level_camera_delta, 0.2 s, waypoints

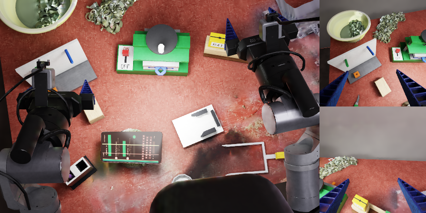R 217 886 434, -24 26 93, 97 -4 26, 103. L -230 913 275, 1 61 79, 100 0 -1, 103. Camera 1120, 0 97 23, 100 0 0

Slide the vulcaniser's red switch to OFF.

L530530520500500500467
